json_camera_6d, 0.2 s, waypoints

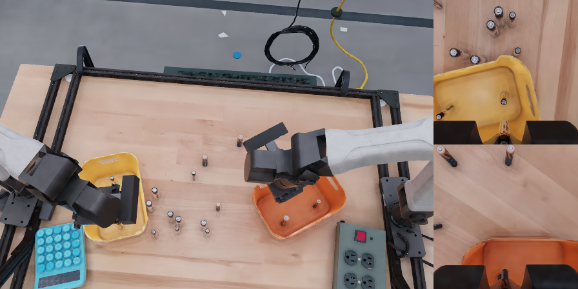R 147 118 914, -12 17 98, 87 -45 19, 7. L -266 161 887, 25 40 88, 0 91 -41, 11. Camera 967, 2 -44 -90
{"right": {"position": [0.147, 0.118, 0.914], "rotation": [-0.472, -0.877, 0.091, 0.873, -0.451, 0.188], "gripper": 0.007}, "left": {"position": [-0.266, 0.161, 0.887], "rotation": [0.969, -0.101, -0.224, 0.000, 0.912, -0.410], "gripper": 0.011}}

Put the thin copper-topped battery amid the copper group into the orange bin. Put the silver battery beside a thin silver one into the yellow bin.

{"right": {"position": [0.144, 0.130, 0.930], "rotation": [-0.435, -0.898, 0.064, 0.885, -0.414, 0.212], "gripper": 0.000}, "left": {"position": [-0.258, 0.169, 0.897], "rotation": [0.949, -0.191, -0.251, 0.066, 0.897, -0.436], "gripper": 0.000}}
